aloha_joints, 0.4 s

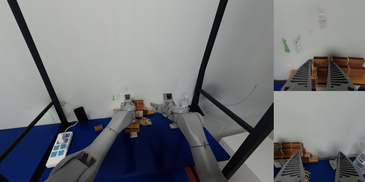R joints -41 -1 -9 -112 6 -57 -7, 733 -144 193, 89 8 -44, 9 -100 0, 119. L joints 23 1 26 -74 -29 29 40, 804 113 138, 88 15 -44, 16 -99 -1, 54. Base. Camera 54 25 685, 87 0 -49, 1 -100 1
[0.406, 0.015, 0.461, -1.296, -0.504, 0.513, 0.699, 0.45, -0.712, -0.016, -0.152, -1.950, 0.110, -0.987, -0.126, 0.99, 0.000, 0.000, 0.000]

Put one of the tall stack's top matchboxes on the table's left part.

[0.399, 0.015, 0.461, -1.283, -0.503, 0.501, 0.687, 0.38, -0.712, -0.016, -0.152, -1.950, 0.110, -0.987, -0.126, 0.99, 0.000, 0.000, 0.000]
